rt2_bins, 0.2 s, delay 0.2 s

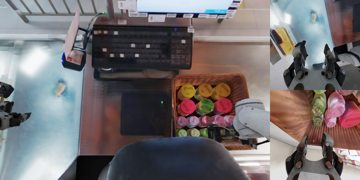R 221 -376 165, -11 -32 -94, 99 -3 -11, 45. L 319 439 249, 40 -15 -90, -34 -94 0, 57. Camera 184 34 964, 27 -1 -96, -4 -100 0

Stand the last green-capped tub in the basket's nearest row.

0 144 125 145 156 111 87 159 128 128 128 128 128 128 132
